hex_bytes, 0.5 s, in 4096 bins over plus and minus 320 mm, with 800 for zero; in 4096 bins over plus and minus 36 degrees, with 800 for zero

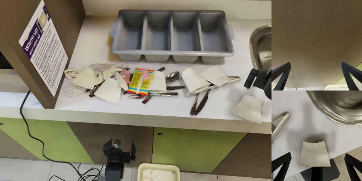R 422 664 432, 14 96 23, 85 0 -53, 99. L -106 1008 393, 12 37 92, 99 0 -13, 99. Camera 1650, -3 83 56, 100 4 0

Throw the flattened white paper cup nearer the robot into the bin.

7B37C097A80A80778F02A80080080080080080001F
